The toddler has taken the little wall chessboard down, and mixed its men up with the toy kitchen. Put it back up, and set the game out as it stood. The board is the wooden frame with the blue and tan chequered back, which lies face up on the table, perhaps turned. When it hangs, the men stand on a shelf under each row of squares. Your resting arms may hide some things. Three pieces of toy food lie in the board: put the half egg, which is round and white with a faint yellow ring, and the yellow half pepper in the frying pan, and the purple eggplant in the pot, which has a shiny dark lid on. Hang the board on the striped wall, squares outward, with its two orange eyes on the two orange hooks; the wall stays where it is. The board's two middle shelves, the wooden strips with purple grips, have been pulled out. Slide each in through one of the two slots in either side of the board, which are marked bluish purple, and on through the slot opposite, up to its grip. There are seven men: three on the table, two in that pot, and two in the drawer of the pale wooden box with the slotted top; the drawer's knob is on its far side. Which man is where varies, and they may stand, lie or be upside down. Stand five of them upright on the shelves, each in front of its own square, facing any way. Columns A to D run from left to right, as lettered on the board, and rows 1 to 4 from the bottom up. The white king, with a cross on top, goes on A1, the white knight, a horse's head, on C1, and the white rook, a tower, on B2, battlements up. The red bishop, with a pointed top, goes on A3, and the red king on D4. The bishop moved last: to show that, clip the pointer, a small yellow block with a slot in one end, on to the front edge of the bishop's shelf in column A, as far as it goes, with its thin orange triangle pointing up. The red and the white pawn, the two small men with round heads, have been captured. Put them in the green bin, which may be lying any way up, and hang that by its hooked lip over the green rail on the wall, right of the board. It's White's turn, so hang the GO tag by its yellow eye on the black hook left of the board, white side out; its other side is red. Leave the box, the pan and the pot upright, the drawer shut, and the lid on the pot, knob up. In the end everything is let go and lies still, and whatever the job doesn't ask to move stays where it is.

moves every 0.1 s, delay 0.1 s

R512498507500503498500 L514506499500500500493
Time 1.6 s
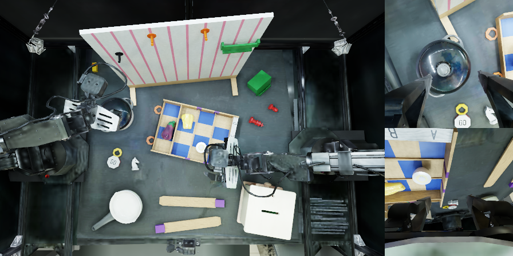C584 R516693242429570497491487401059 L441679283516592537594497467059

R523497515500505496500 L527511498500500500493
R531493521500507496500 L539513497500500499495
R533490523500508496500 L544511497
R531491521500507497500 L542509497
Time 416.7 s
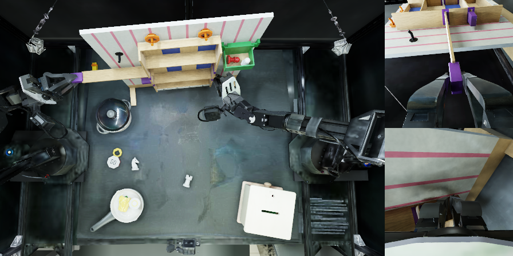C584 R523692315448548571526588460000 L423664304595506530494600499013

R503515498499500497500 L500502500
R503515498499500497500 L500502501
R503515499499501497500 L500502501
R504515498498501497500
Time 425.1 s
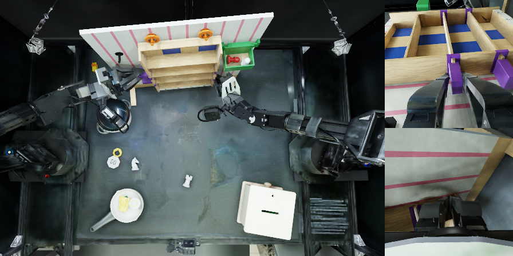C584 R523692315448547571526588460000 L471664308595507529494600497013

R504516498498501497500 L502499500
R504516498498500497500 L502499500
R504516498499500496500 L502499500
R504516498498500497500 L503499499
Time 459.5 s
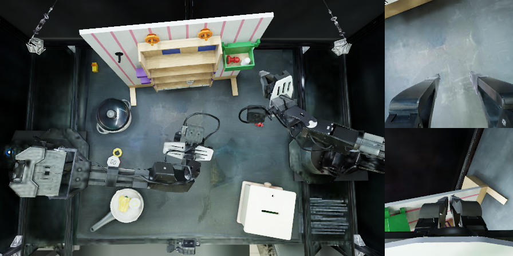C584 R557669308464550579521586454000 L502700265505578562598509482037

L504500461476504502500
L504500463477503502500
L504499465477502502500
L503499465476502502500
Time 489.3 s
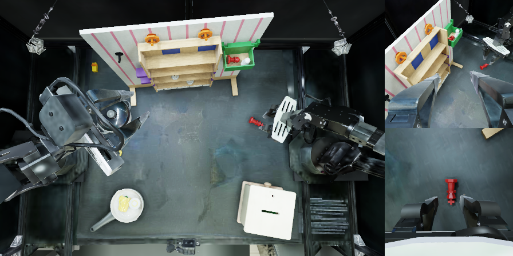C584 R569705276474596499541512590035 L481605273572544554560500420039

hold
hold
hold
hold
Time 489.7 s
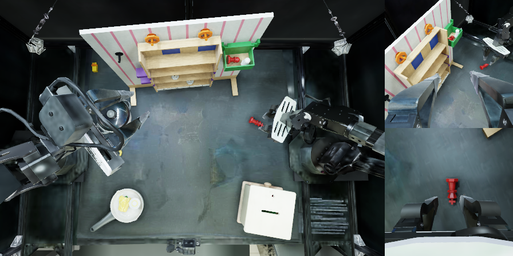C584 R569705275474597498541513590035 L481605273572544554560500420039

hold
R499499501
R498496502501500501500
R498495502
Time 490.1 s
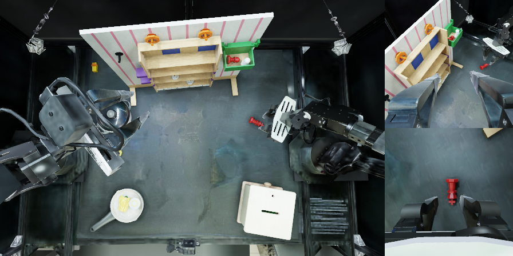C584 R568705276474597498541513590035 L481605273572544554560500420039

R498495502
R499496501
R499498501
R499498501
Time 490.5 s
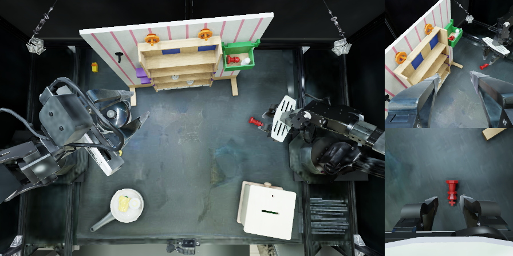C584 R568704276473596498541513590035 L481605273572544554560500420039

hold
R499498501
R499498501
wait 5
R498509500
R496517500
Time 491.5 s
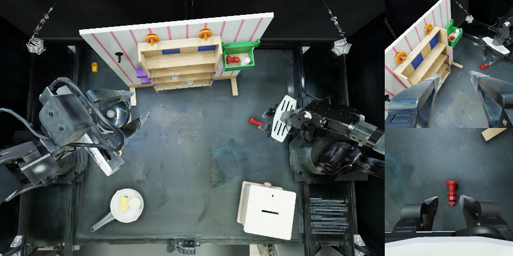C584 R568704277473596499542513590035 L481605273572544554560500420039

R497517499
R499518495
R500518495
R500519495
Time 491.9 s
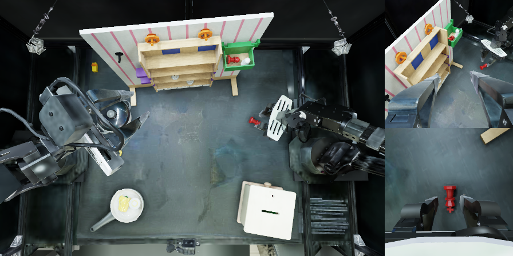C584 R565709278472596500542512590035 L481605273572544554560500420039

R502514495
R502512494
R502512494
R502513495
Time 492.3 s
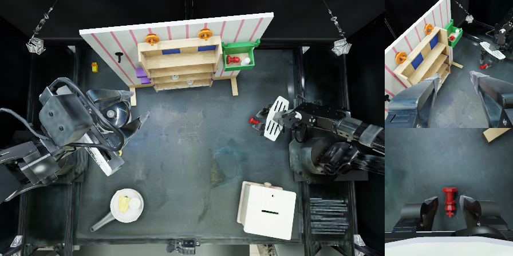C584 R565712278472596500542512590035 L481605273572544554560500420039

R502513494
R502513494
R502511493
R503508494
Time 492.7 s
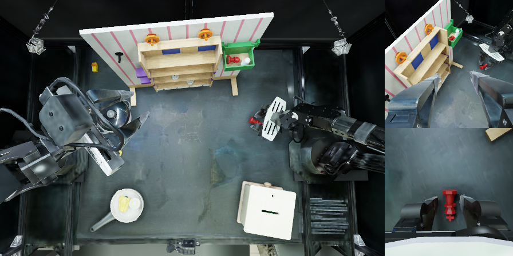C584 R564714278472596500543512590035 L481605273572544554560500420039

R504506494
R505506494
R505505494
R505505494
R505505494
R505504495
R505504495
R505505494
R504504495
R504504495
R505505494
R504504495
R506506493
R507508491
R507508491
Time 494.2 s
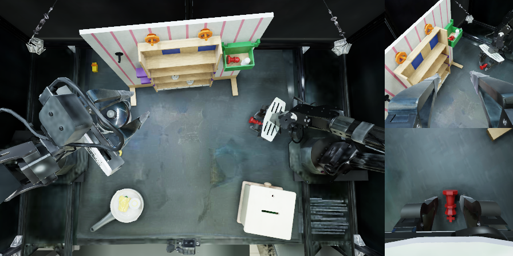C584 R564715277472596500543512590035 L481605273572544554560500420039

R506506492
R505505493
R505505494
R505504494
R506505494
R505504494
R505504494
R505504494
R504504495
R504504495
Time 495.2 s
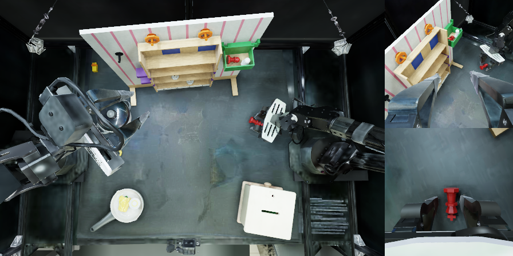C584 R564716276472596500542512590035 L481605273572544554560500420039

R504503496
R504503496
R503503497
R503503497
R503503497
R503503496
R503503496
R503503497
R502502498
R502502497
R502502498
R502502497
R502502497
R501502498
R502502497
R502502498
R502502498
R502502498
R502502497499500500465
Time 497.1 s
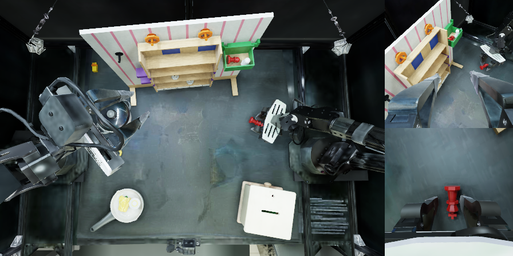C584 R565716276473596499542513590035 L481605273572544554560500420039

R502502498500500500465
R502502499500500499479
R502501499500500499483
R502502498499500499483
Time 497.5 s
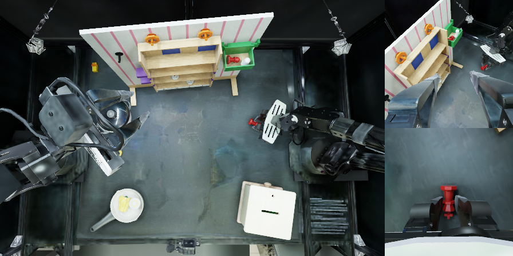C584 R565717276473596499542512590018 L481605273572544554560500420039

R502501499499500500483
R502501499
R502502499
R502502499
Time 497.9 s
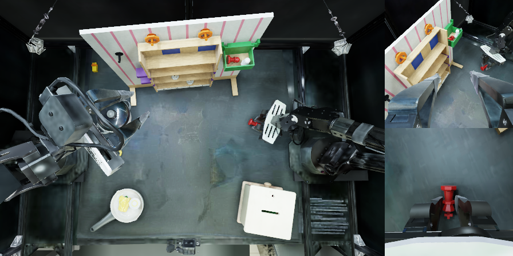C584 R565717275472596499541513590018 L481605273572544554560500420039

R502501500
R503501499
R502501499
R502501500
R502501500
R502501500
R502501499
R502501500
R502501500
R502501500
R502501499
R502501500
R502501500
R502486500 L501503507500505502500
R502471500 L502504515500510502500
R496463503501506505490 L503506525499513503500
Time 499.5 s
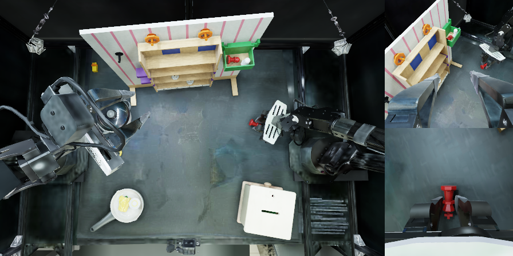C584 R566713274473596497541514590018 L481605275574544550555502417039

R491462506503511510490 L505509529498516504500
R487468508503515514490 L506511529497517504500
R486472508503517516490 L507511528496518504500
R487477508501518517490 L507509527495518503500
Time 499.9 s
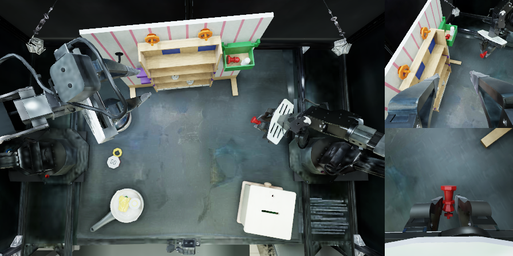C584 R562702276461592505552518583018 L482609285579551534536505407039

R488479507501518517490 L508508525494518503500
R488480506500518517490 L507505521494516502500
R487480506499517517490 L506503516495514501500
R487481505498517517490 L504500507496509500500
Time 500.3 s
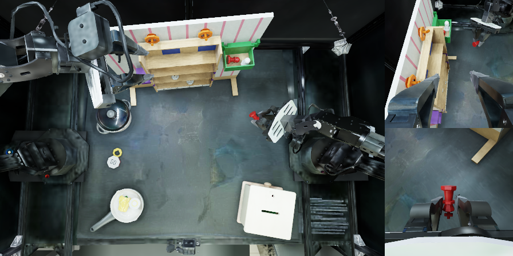C584 R558695278445582516564529571018 L484612295581556515517503401039

R487481504497517517490 L503497501498504499500
R487482504497516517490 L502496497
R487481504497516517490 L502495496
R488481504496516518490 L502496496
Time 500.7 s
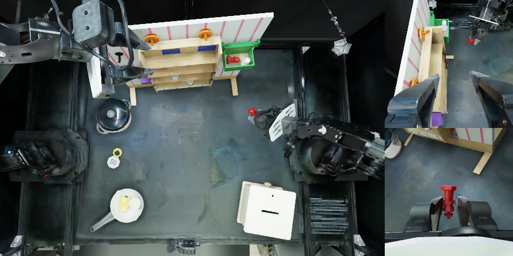C584 R554689280434571525570545556018 L484612296582556513515501401039

R488481504496515518490 L502496496
R488482505495515518490 L502496496
R488482505494515518490 L502496496
R488483504493515518490 L502497496
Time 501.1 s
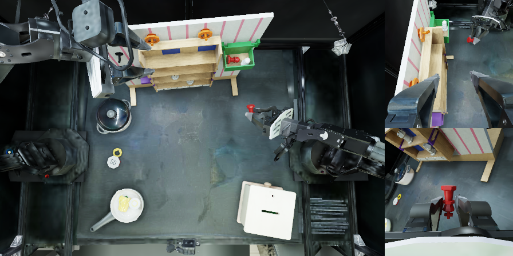C584 R550683281426557535567562540018 L484612296582556513515501401039

R489483505494515518490 L502497496
R488483505494514519490 L502496496
R488484505495512518490 L502497496
R488483504496511517490 L502497496
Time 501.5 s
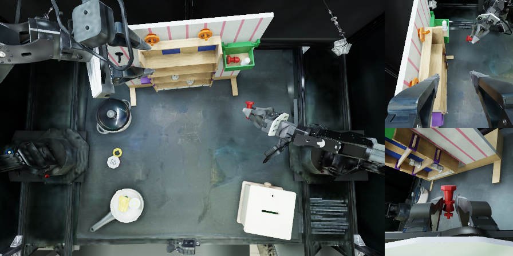C584 R547677283422544545557579521018 L484612296582556513515501401039

R488483504494512518490 L502496496
R488483504493513519490 L502497496
R488483505492513518490 L502497496
R488482505492513519490 L502497496
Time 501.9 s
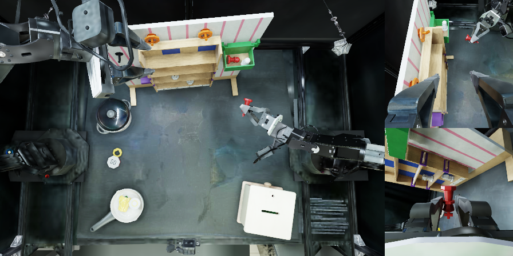C584 R543673284422532553542590508018 L484612296582556513515501401039

R487480506492513520490 L502497496
R486478506492513520490 L502497496
R486478505492513520490 L502497496
R485478505492512521490 L502497496
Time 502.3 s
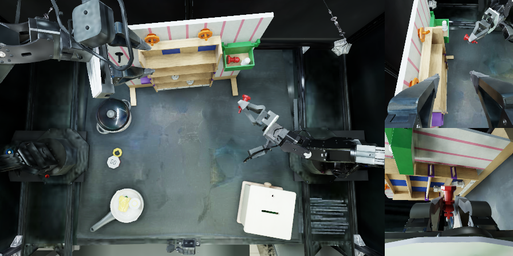C584 R540668286425522563522597492018 L484612296582556513515501401039

R486480505492512521490 L502497496
R486479505492512521490 L502497496
R486479504491512520490 L502496496
R487479504491512521490 L502497496
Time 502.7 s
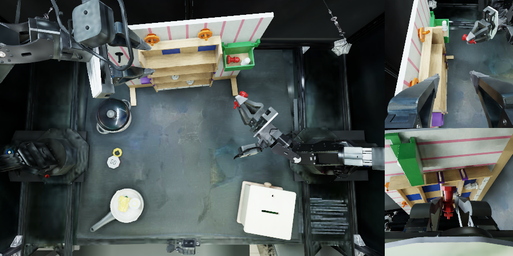C584 R536663288431513572498598481018 L484612296582556513515501401039

R487480504491511521490 L502498497
R487480504492511521490 L502497496
R486480504492511521490 L501497498
R487480504491512521490 L501498497
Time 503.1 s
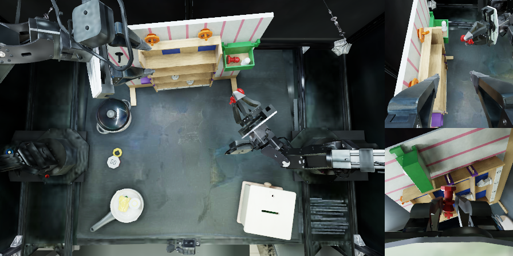C584 R533658290440506580473592472018 L484612296582556512514501401039

R487480503491511521490 L501498497
R487480503491511521490 L501498497
R487480503492511521490 L502498497
R487480503492512522490 L501498497
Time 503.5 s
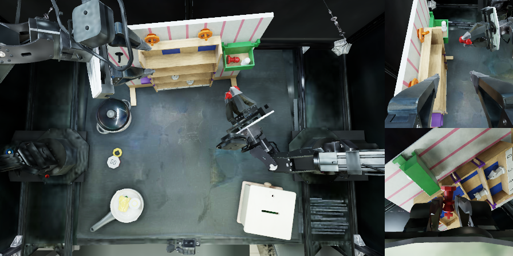C584 R529654291451504587450580468018 L484612296582556512514501401039

R487480503492512522490 L501498498
R487481503492512521490 L501498498
R488480504492512521490 L501498498
R488480503492512522490 L501498498
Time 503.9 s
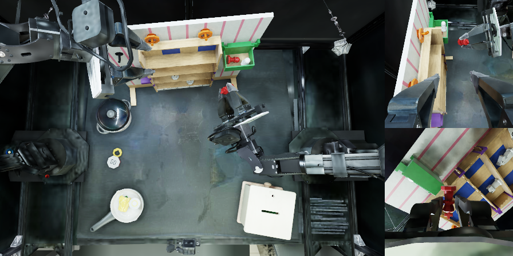C584 R526650293464503593429564470018 L484612296582556512514501401039

R488480503492512522490 L501498498
R487480503492512521490 L501498499
R487479503492512521490 L501498498
R488479504493513521490 L500498499
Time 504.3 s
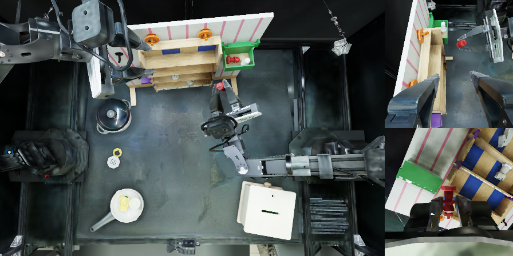C584 R522646294477507597413543477018 L485612296582556512514501401039

R488479504493513521490 L500498499
R489479505493514521490
R490478506493515521490
R490478508494516521490
